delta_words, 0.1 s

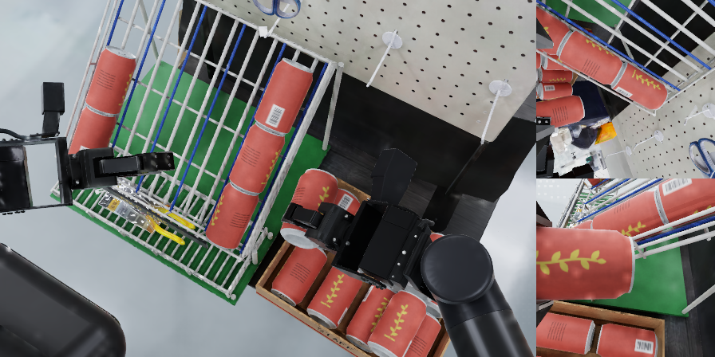R 58 841 297, -43 80 42, 77 56 -29, 64. L -158 781 374, 90 34 27, 41 -86 -31, 71. Camera 1111, 0 91 41, 100 0 0

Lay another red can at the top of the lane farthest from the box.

R left 47 up 25 near 4 tipaway 6 ccw 4 tipleft 11 close 40 L right 28 up 7 near 20 tipnear 6 cw 2 tipright 5 close 1
